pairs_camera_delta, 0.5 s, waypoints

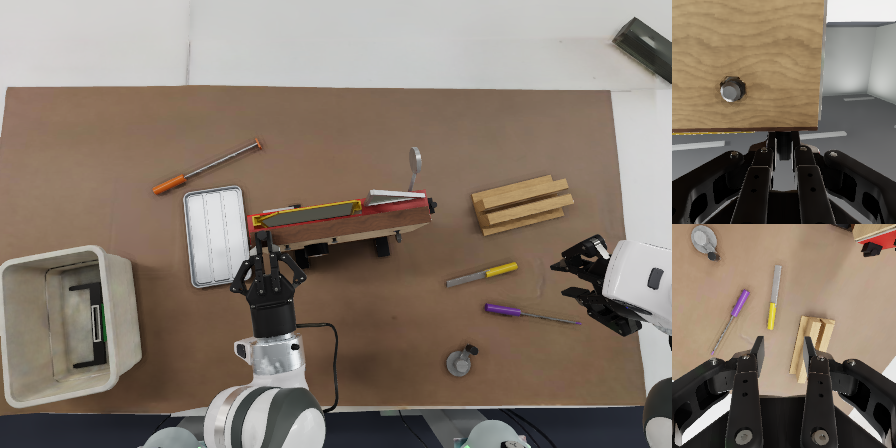R 359 86 554, -6 5 100, -40 -92 3, 39. L -126 26 620, -15 -98 11, -99 14 -6, 16. Camera 885, 3 -13 -99

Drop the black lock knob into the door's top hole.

R: position x=+0 y=+0 z=+0 grip=+1 | L: position x=-1 y=+0 z=+4 rotation rx=-0.1 ry=+0.0 rz=+0.0 grip=+28
